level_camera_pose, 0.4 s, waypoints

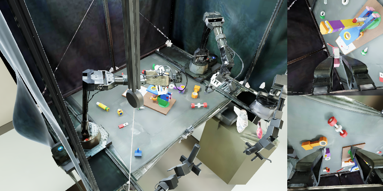R 388 886 926, -31 95 1, -54 -17 -82, 60. L 66 773 899, -10 64 76, 13 77 -62, 11. Camera 1017, 0 71 71, 100 0 0
R597721482469595501446483418060 L516693475490564576513577438011

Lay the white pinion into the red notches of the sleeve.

R606729480456590500487493401061 L516693475490564576513577438000
